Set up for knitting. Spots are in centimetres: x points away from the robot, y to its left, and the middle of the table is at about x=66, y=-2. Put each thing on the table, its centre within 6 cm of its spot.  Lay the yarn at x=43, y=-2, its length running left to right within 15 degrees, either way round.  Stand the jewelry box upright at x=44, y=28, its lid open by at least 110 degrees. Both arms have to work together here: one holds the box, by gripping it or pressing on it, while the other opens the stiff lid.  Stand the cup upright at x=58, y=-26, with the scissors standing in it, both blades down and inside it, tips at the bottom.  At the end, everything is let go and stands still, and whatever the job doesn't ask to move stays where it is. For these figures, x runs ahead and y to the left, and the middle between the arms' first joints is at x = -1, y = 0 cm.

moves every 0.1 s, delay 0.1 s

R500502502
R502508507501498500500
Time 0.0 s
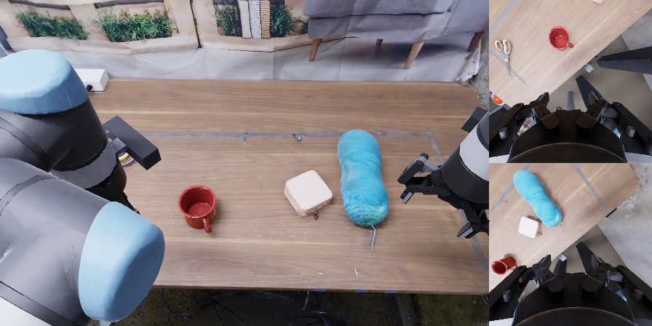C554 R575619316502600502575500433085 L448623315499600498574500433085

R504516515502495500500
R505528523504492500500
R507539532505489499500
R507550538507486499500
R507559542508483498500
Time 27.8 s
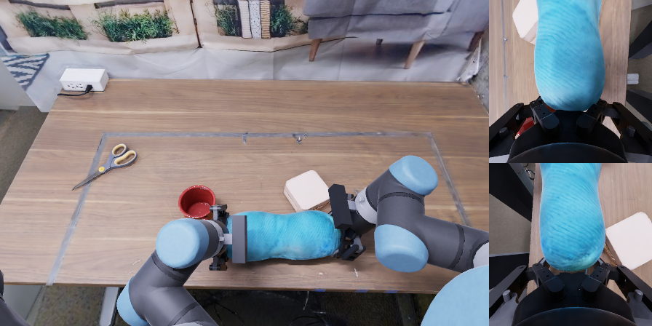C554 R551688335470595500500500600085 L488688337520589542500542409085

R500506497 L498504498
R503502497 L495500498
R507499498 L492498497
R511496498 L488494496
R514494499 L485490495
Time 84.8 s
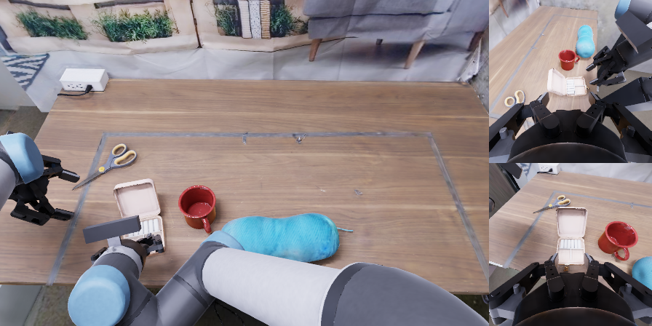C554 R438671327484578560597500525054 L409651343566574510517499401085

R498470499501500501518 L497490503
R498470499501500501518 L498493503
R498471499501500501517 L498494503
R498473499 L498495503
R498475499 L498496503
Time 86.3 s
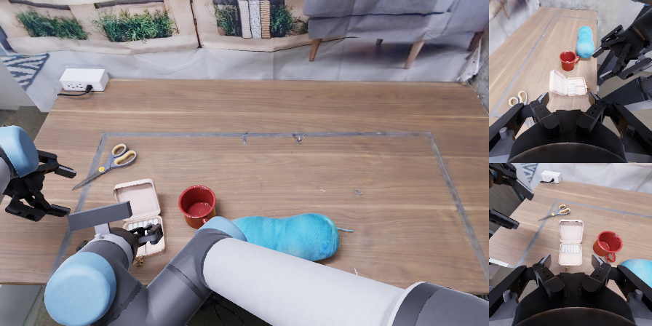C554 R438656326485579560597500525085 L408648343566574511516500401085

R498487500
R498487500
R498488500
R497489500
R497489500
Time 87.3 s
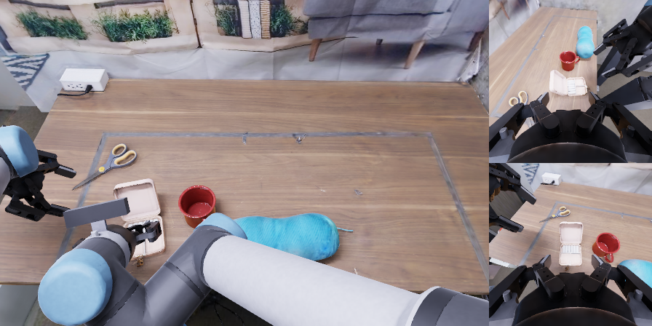C554 R438653325485579560597500525085 L408647343566574511516500401085

R498489500
R498489500
R498490500
R498491500
R498492500
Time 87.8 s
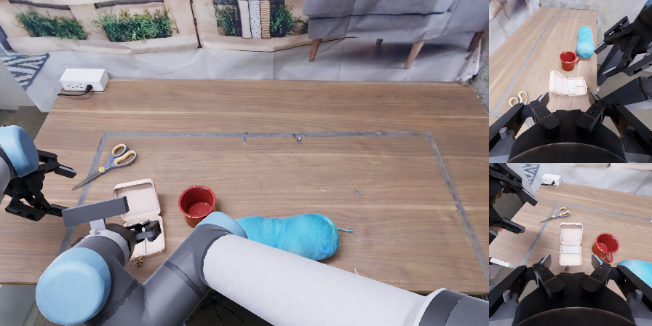C554 R438652325485579560597500525085 L408647343566574511516500401085

R498493500
R498493500
R498495500
R499497501
hold
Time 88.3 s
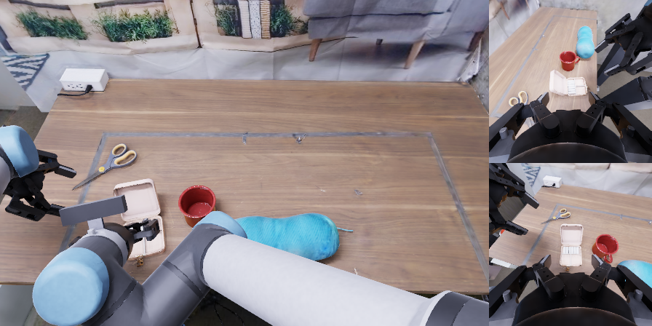C554 R438650325484578560597500525085 L408647343566574511516500401085

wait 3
R501502503499499499500
R503509511496499496500
R507518523490498492500
R513529535483497489500
R521538546476496486500
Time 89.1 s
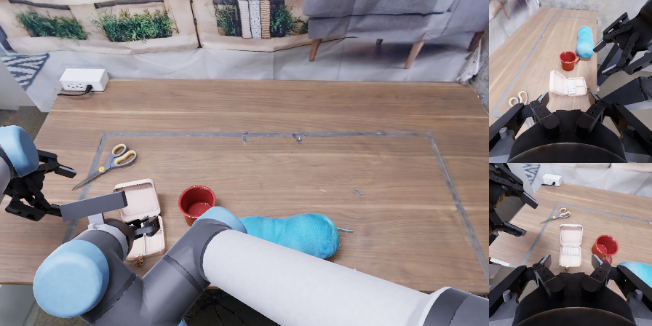C554 R438651327485580558597499526085 L408647343566574511516500401085

R529544553470496485500
R537545555466496485500
R543543553463497487500
R546537547463497490500
R545530540465498494500
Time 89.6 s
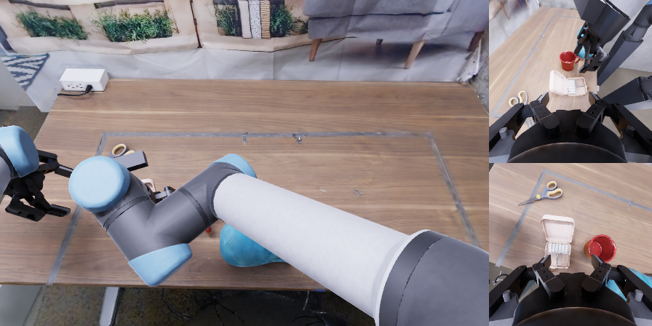C554 R447662343496595531595493531085 L408647343566574511516500401085

R541523531470499497500
R532516522477500499500
R522511514484501499500
R513508508490501500500
R508506504495500500500
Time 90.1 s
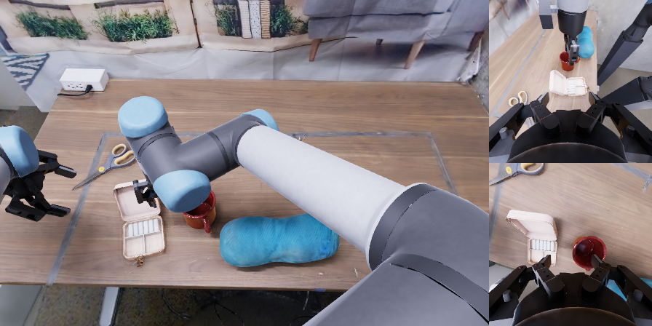C554 R457668352500600504594499533085 L408647343566574511516500401085

R504505502497500500500
R503504501
R502504501
R502504500
R502504500
R501504500
R501504500
R501504500
R502504500
R502504500
R502504500
R501504500
R501503500
R501503500
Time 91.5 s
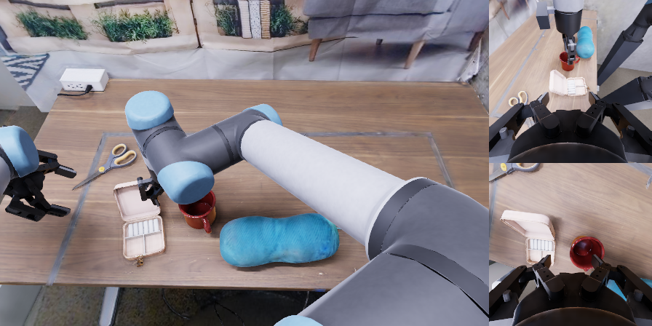C554 R459669352499600501594500533085 L408647343566574511516500401085

R501502500
R501502500
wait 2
R500503500500500500495
R500503499500500500495
R500507499500500500481
R500510499500500500481
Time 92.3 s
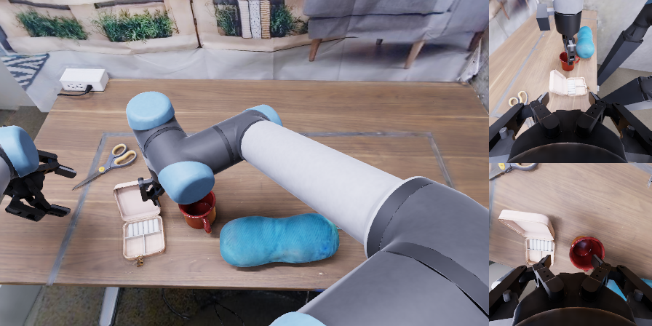C554 R459670352500600500594500533082 L408647343566574511516500401085

R500513498500500500470
R501515498500500500470
R501519498500500500475
R501521498500500500477
R500521498500500500491
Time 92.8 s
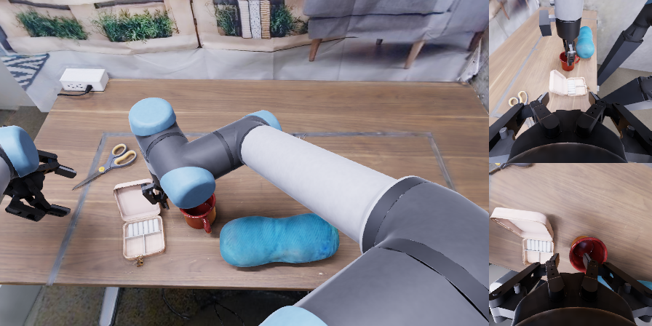C554 R459673352500600500594500533051 L408647343566574511516500401085

R500522499500500500493
R500522499
R500522499
R500517499
R500514499
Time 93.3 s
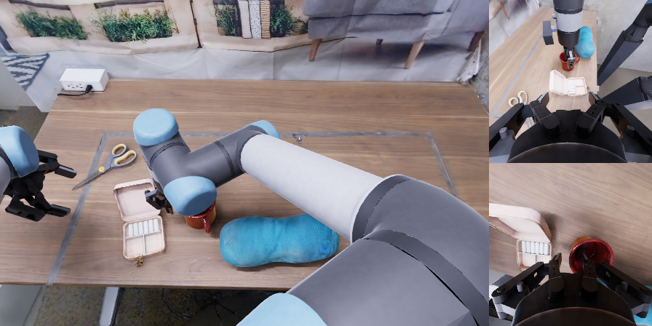C554 R459679352500600500594500533042 L408647343566574511516500401085

R500512499
R500509499500500499460
R500506499500500499460
R500504499500500500460
R500502499
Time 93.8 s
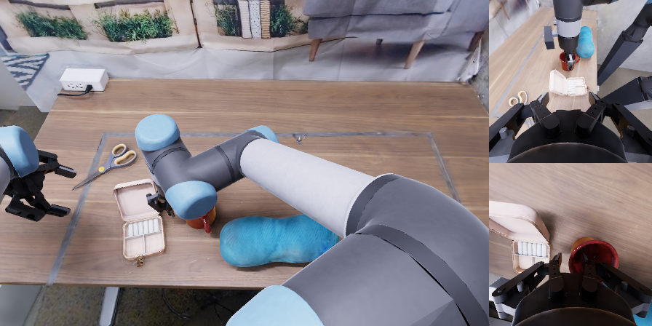C554 R459683352500600500594500533034 L408647343566574511516500401085

R500501499500500500473
R500501499500500500487
R500500498500500500491
R500500498500500500491
R500500498500500500491
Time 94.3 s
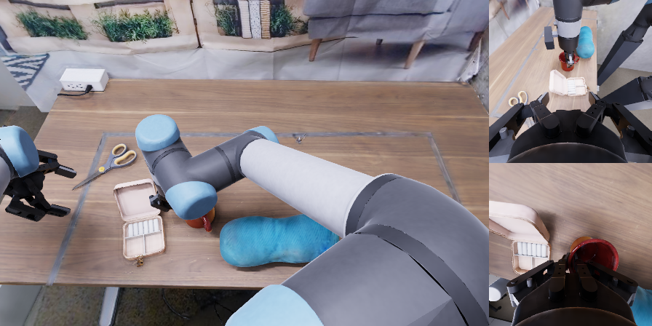C554 R459683352500600500594500533009 L408647343566574511516500401085

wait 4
R500492498
R500483498
R500472498
R499461499
R499466500
R499473500
R499482500
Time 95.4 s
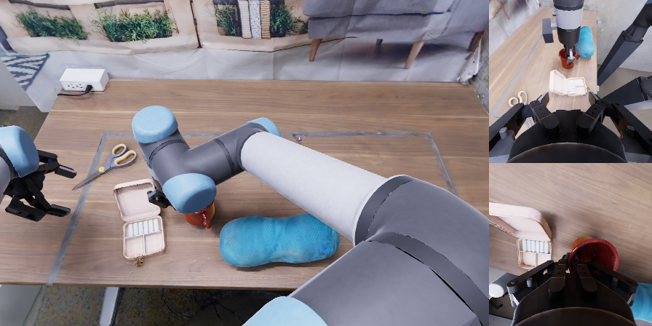C554 R459677352500600499594500533008 L408647343566574511516500401085

R499488500
R499492500
R498493501
R498495501
R498496501
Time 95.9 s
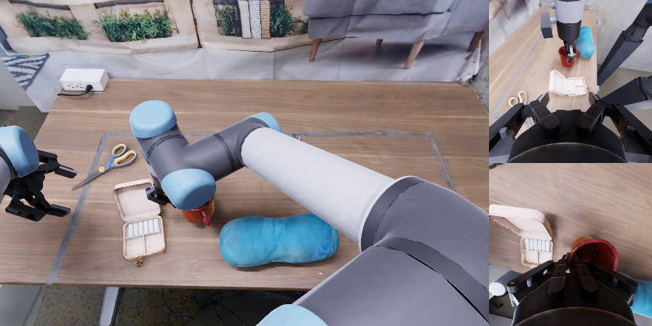C554 R459674352500600499594500533008 L408648343566574511516500401085

R499497500
R499497500
R499497500
R499497500
R499497500
R499497500
R499498500
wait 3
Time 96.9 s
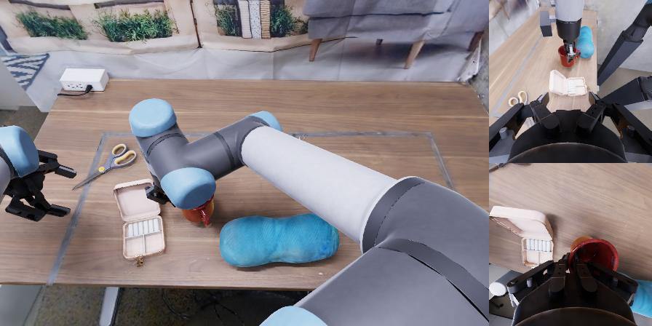C554 R459673352500600500594500533008 L408648343566574511516500401085

hold
R507500505
R529501519
R563502537
R604504555
R594504548
R623506553
R595505538
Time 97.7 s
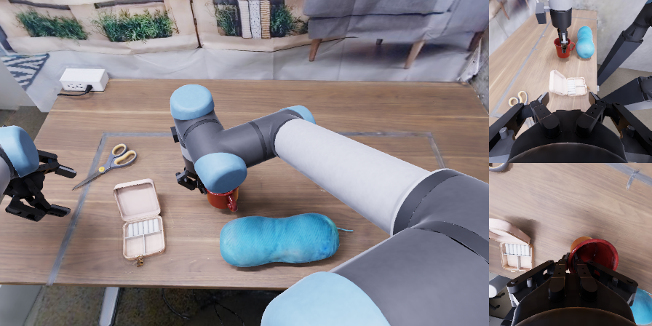C554 R475673361500600500594500533008 L408648343566574511516500401085

R625506541
R598505529
R628506529
R600505519
R626507516
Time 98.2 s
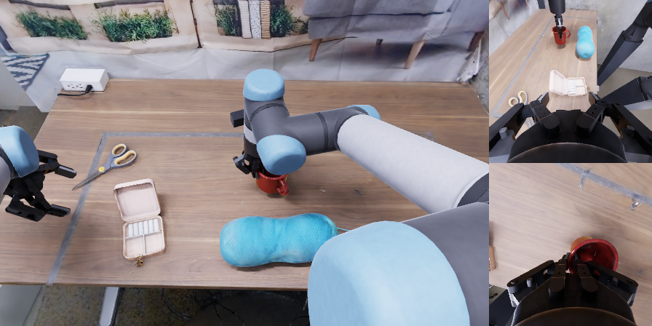C554 R511674374500600500594500533008 L408648343566574511516500401085

R641507509
R616507504
R619507498
R607506492
R588506490
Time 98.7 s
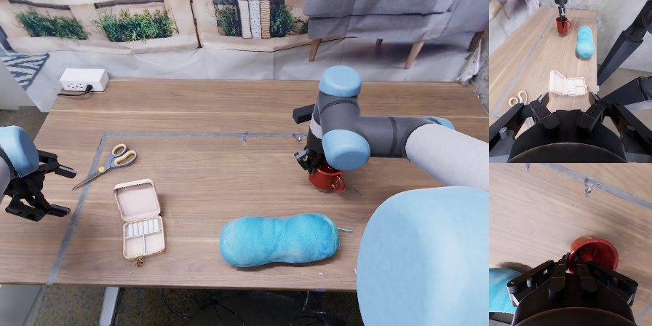C554 R547676377500600500594500533008 L408648343566574511516500401085

R562504491
R538503493
R521503495
R510502497
R505502498
